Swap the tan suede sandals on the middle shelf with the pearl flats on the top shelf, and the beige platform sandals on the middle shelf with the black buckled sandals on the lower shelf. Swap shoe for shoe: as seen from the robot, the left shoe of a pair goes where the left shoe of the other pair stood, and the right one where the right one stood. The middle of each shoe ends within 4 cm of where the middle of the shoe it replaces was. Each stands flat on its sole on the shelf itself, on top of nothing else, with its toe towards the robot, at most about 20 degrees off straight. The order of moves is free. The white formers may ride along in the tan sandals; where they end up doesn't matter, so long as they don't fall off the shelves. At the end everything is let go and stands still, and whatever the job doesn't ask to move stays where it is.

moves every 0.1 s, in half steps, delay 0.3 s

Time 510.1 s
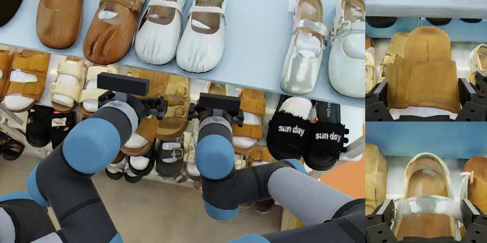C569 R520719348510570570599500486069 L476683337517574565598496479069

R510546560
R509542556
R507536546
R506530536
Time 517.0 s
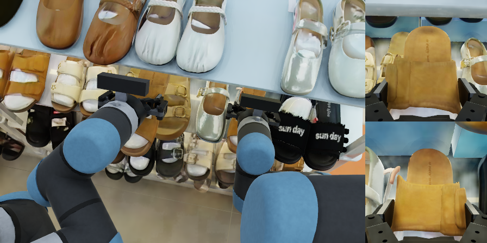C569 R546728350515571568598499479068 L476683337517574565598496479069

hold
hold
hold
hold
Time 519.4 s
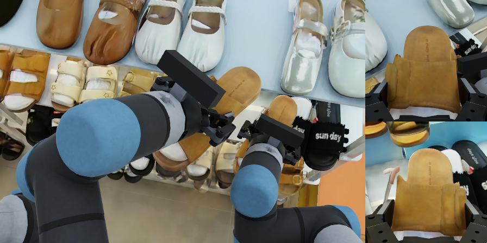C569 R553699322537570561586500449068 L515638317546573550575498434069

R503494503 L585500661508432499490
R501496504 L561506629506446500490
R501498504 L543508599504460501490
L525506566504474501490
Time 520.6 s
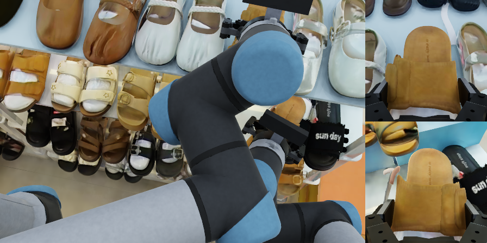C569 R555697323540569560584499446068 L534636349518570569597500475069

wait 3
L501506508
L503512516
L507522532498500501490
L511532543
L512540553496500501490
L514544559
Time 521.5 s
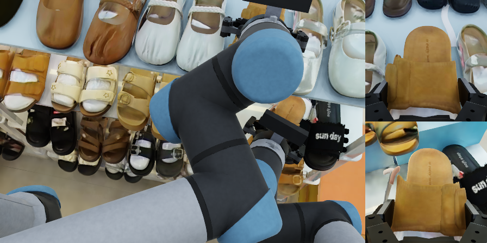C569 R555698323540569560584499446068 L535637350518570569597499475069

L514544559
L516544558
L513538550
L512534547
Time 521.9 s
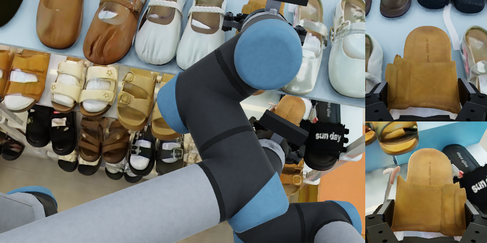C569 R555698323540569560584499446068 L536641357518571568597499475069

L511530537
L508526529
L505520520
L504512511
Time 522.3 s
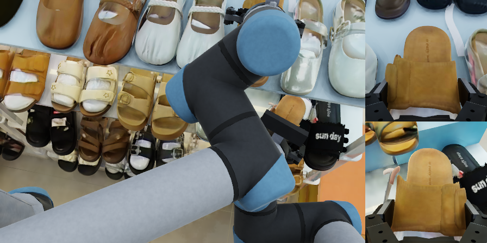C569 R555698323540569560584499446068 L538646363518571568597499475069

L502508506
L501504502
hold
hold
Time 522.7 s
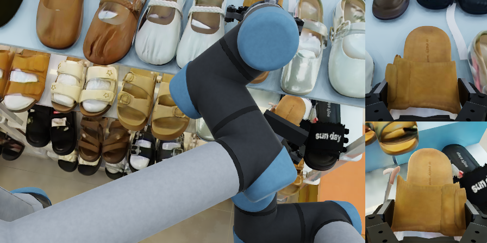C569 R555698323540569560584499446068 L538648365518571568597499475069

hold
L500502500501502502514
L500500500500502500514
L500500500500500500514
L499500498500500500514
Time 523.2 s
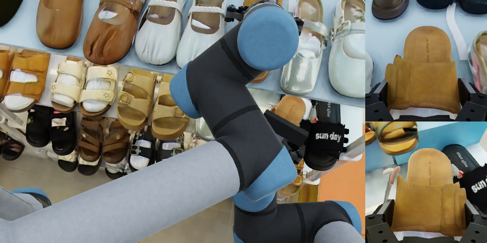C569 R555698323540569560584499446068 L539648365518571568597500475069

L497492492500500500512
L495484487
L491460469
L488436453
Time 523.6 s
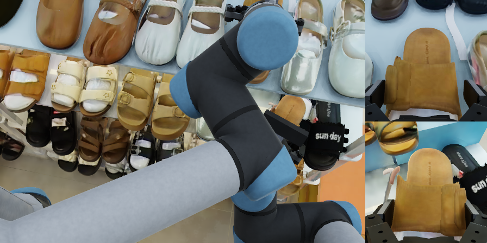C569 R555698323540569560584499446068 L539648365518571568597500475083

L502430438501498502500
L516430431
L555448422501498502494
L591464414503496501494
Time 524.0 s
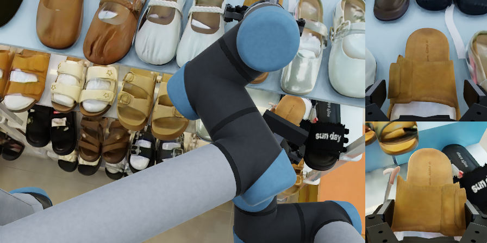C569 R555698323540569560584499446068 L538643361518571568597500475083

L613480417503496501494
L626494418
L608500433
L588504448
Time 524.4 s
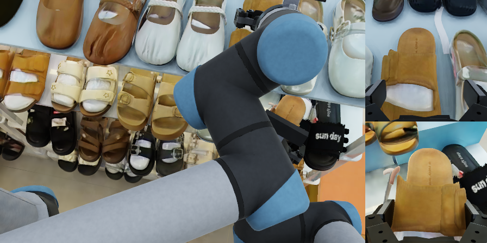C569 R555698323540569560584499446068 L545638352516571569597501476078

L560502465
L537502479
L519500487
L510500492
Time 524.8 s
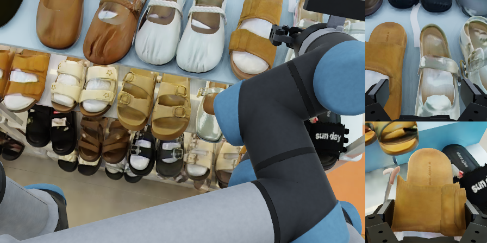C569 R555698323540569560584499446068 L557638345516570569597501477077

L505500496
L503500497
hold
hold
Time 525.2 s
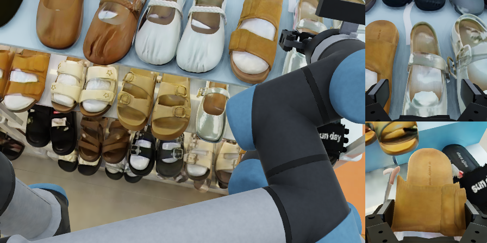C569 R555698323540569560584499446068 L559638343516570569597501477077

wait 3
L502506512501498497500
L503510522
L506526542
L508540561
L510550566
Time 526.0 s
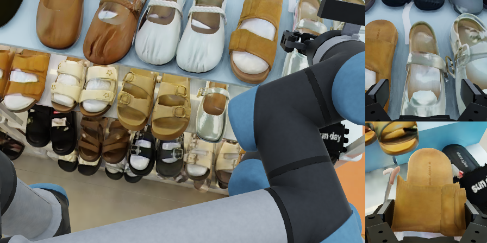C569 R555698323540569560584499446068 L560638343516570569597501477077

L510556566
L510552560
L509548552
L506540542
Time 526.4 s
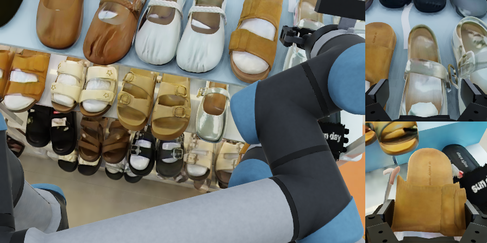C569 R555698323540569560584499446068 L561642350516570570597500478077

L505534534
L502524525
L501516516
L501510510502500499460
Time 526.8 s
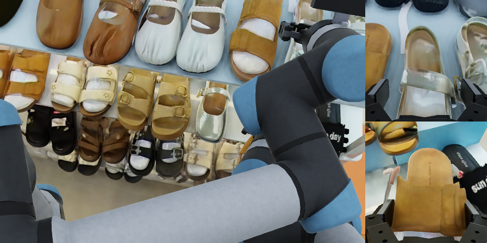C569 R555698323540569560584499446068 L562648356516570570597500478077

L499506504502500499460
L501502502500500500460
hold
L499500498500500500460
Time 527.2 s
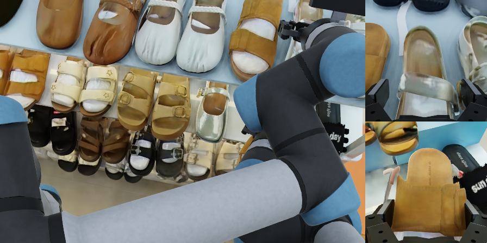C569 R555698323540569560584499446068 L563649358516570570597500478077

L501500497500500500460
L501494496500500500460
L501490496500500500460
L500482494
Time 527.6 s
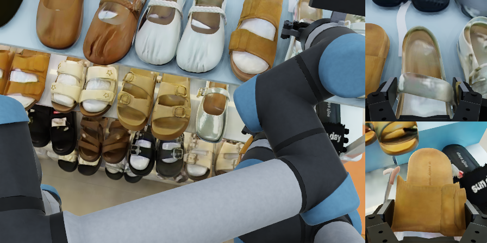C569 R555698323540569560584499446068 L563650358516569570597500478059

L499474492
L498470488
L497466486
L498472488
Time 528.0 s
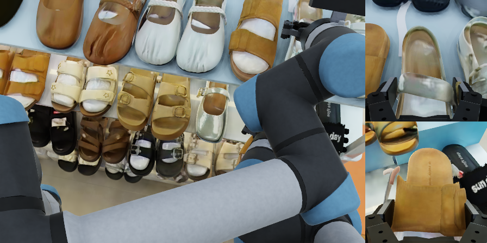C569 R555698323540569560584499446068 L563649358516570570597500478059

L499476490
L499482492
L500484494
L501486496
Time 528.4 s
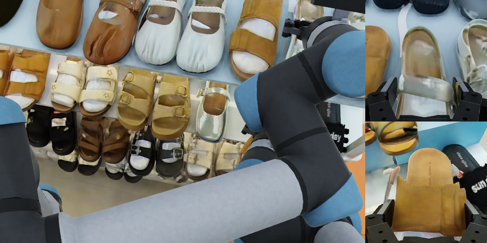C569 R555698323540569560584499446068 L563647357516570570597501478059

L501486496
L501488496
L501490496
L499494498
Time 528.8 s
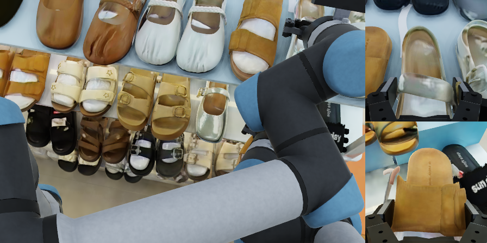C569 R555698323540569560584499446068 L563646356516570570597501478059

hold
hold
hold
hold
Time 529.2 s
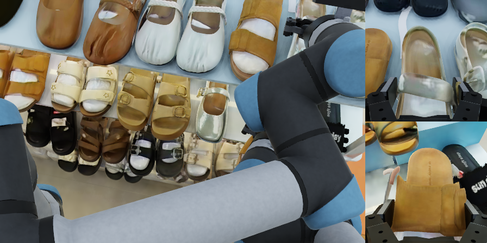C569 R555698323540569560584499446068 L563645356516569570597500478059

hold
R504496488501504502490 L497502492
R507494478501506504490 L497500484
R523484450505518507490 L486488467500502500490
R537476424508528510490 L477476451499504498490
R562456404508544512490 L459456430496522495490
R581438392510558516490 L445442413492538490490
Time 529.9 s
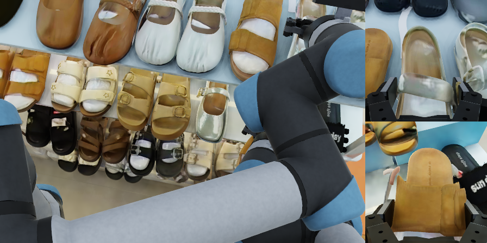C569 R555697321540569560583500444068 L562644355516569570597500478059

R592420405503562516490 L433444403491558486490
R597406418497564516490 L426450395490574484490
R590394437488560515490 L419468393493584486490
R582382450483558512490 L412486393497590486490
